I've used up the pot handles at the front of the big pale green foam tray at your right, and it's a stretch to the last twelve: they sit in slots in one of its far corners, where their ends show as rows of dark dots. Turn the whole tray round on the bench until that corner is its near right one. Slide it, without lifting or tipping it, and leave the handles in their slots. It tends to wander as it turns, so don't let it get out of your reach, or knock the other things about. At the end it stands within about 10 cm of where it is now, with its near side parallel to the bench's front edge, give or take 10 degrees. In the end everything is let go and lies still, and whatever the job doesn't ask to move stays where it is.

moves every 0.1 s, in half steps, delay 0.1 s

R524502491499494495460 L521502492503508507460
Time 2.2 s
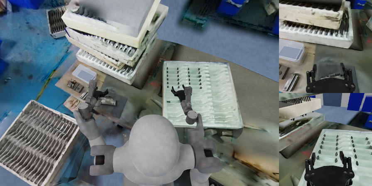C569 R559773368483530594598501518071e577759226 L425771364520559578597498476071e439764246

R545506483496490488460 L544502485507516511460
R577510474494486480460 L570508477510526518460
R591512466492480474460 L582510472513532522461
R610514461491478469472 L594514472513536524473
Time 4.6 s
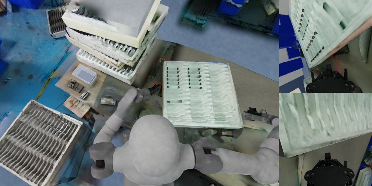C569 R681788323483588545504455589000e634709243 L530787371564565542455575452000e440756280

R512494503 L508498507
R501496505
hold
hold
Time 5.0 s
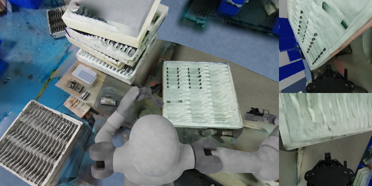C569 R683788323484588544502455589000e634708246 L532787372563565541452575455000e441755283

hold
R499518497 L502520501502502501500
R495538497501502503500 L503540502
R489550498 L504556500
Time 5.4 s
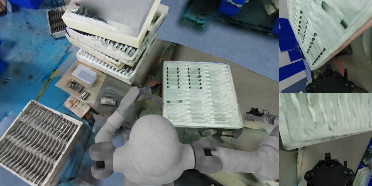C569 R684790322484588544502455590000e634709246 L532789373564565542452576456000e442755283

R487552502502502504500 L507558497499504502500
R484546504 L512552496
R478540505 L515544498
R475522503 L524522496
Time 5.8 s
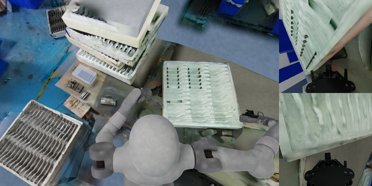C569 R681800322484588545504455589000e633714247 L533800373564565541451575456000e443755283

R471510501 L526508495e507494511
R472506485499500506500 L519500500500502500500e499490518
R474504473498500511500 L508500507500506500500
R467506454497504512500e502476462 L501500514502506501500
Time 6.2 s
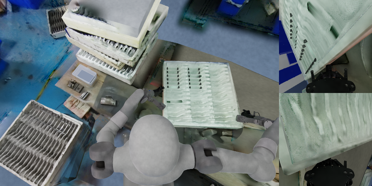C569 R676801322481587546506454589000e633714243 L538802372565565539450575457000e445754285

R452508441499506513500e498474438 L500498519502506501500
R448512427496506511500 L502498520503506499500
R444514422495508509500 L508494519502506497500
R453514442496504507500 L513492510
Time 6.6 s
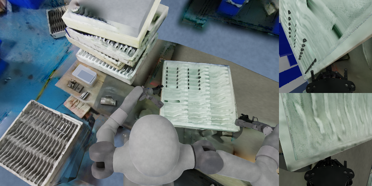C569 R669800314478585549514453587000e631711232 L536803376565566538448575459000e445752289

R450512444498504508500 L515490509
R445508444499506509500 L517488510502504497500e499484521
R451506454499504509500 L519488507502506497500e498484520
R449504457500504507500 L520488505504506498500
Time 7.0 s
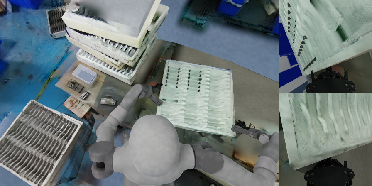C569 R661801303477584549521455587000e626711219 L535803380565566538448575460000e445750292

R441502455500504507500 L521490508502506497500
R448502462500502507500 L524490503500506496500
R449502460499500506500 L527488502501506494500
R441500455499500506500 L527488505501506494500
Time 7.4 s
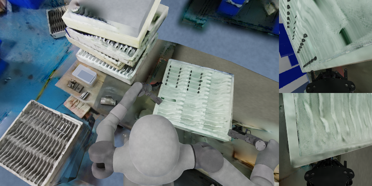C569 R654802295477584549525456586000e621710210 L534803383565565538447575461000e446748295

R449502465499498506500 L526488499500506496500
R447502468499498506500e463512464 L528488500500506496500e507486516
R438500460500498507500e451516457 L530488504501506494500e508484519
R446498474502500508500 L527488502503506495500
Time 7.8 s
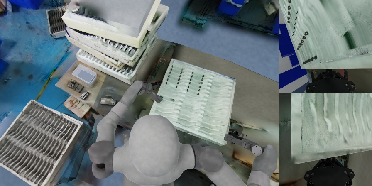C569 R645802286475584548527459587000e615710202 L535803386566564538448576461000e447746297

R446498474500498507500 L528490500502504497500
R435498468500498507500 L529490501
R446498474503500507500e451518468 L530490497502504497500
R443498475500496507500e452522471 L532488498502502497500
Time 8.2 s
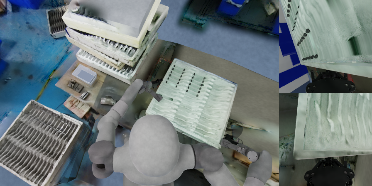C569 R636803279472584547529461587000e607710196 L535802389566564539448577462000e448744299

R434496474500494507500 L532490501502502497500
R446496481501494505500 L532490498503502495500e507490511
R442496479502492508500 L534488497503502495500e507490511
R429496474501492510500e454512479 L533490499504504498500
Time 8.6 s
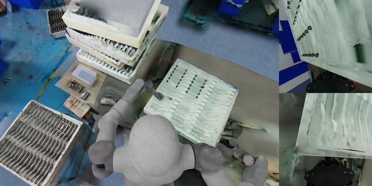C569 R627803273469584545528463588000e599712191 L537802392565563542450578462000e450743301

R441496481500494507500e455520482 L533490496
R444496488505496508500 L533490496502506497500
R433494483505494510500 L533490499501506498500
R443496482504496509500 L534492495501506498500
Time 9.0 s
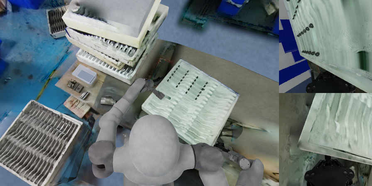C569 R617803267464583543526465590000e592713187 L538801394565562544450578463000e452741302

R442496484499496509500e459508487 L536492494501508498500
R429496483497496510500e453508486 L537492497501510498500
R444494492500498507500 L534492495501508498500
R441494493502498508500 L534492495501508498500
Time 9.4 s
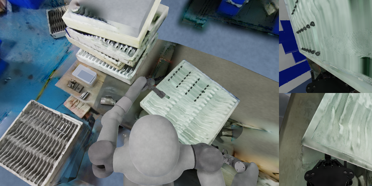C569 R607803262459582540526469591000e585713184 L540801397565562544449578464000e456738305

R429494485499496509500 L538492495501508498500e523478516
R439496489499496509500 L536492491501508498500e517480515
R439494493501498510500 L537492492503512499500
R427494493502498513500 L539494493502516497500
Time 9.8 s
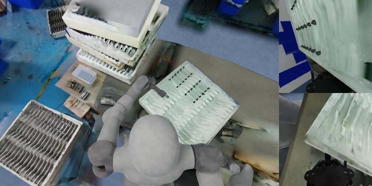C569 R597803258455581537526472592000e579711182 L542801399565562543448578466000e459735307

R439494496501498510500 L537494489502514497500
R452494502500500507500 L533494487501514498500
R452494502500502507500 L536494487499516497500
R475494487503502507500 L522494502504504500500
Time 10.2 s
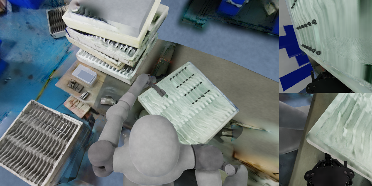C569 R588803256452580536527475593000e575709181 L544801400568561541447579470000e464731309

R503492479 L506494518507496504500
R522470478 L492472521509490505500
R528448484 L477452519510488506500
R533426503 L467434492510486503500
